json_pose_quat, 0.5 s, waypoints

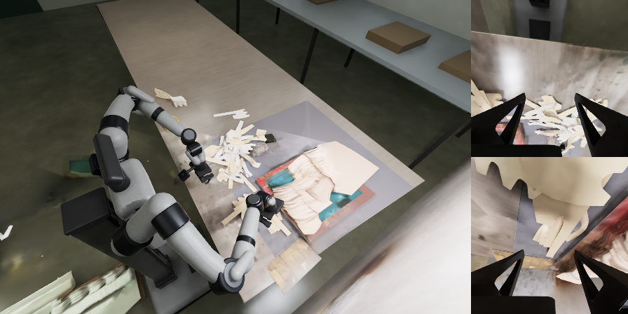R 461 -235 69, 12 -27 -96, 92 39 0, 89. L 278 114 105, 0 0 -100, -8 100 0, 86. Camera 108 -475 1046, 32 52 -80, 86 -52 1
{"right": {"position": [0.461, -0.235, 0.069], "rotation": [0.125, 0.544, 0.826, -0.081], "gripper": 0.089}, "left": {"position": [0.278, 0.114, 0.105], "rotation": [0.002, -0.042, 0.999, 0.002], "gripper": 0.086}}

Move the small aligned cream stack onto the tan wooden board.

{"right": {"position": [0.460, -0.235, 0.069], "rotation": [0.124, 0.544, 0.826, -0.080]}, "left": {"position": [0.277, 0.132, 0.110], "rotation": [0.001, -0.041, 0.999, 0.001], "gripper": 0.090}}
